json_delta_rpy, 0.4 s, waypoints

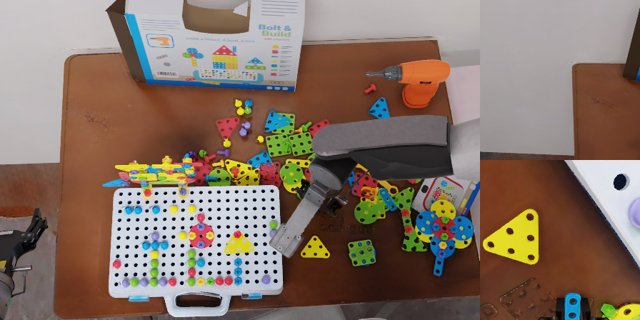R 340 -174 10, 0 0 -100, 86 51 0, 13. L 466 329 168, 79 -18 -59, -24 -97 -2, 70. Camera 120 67 1089, 31 -12 -94, -36 -93 0

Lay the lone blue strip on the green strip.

{"right": {"position": {"x": -4.8, "y": -2.3, "z": 16.6}, "rotation": {"roll": -0.1, "pitch": 0.2, "yaw": -0.9}, "grip": 0.00}}
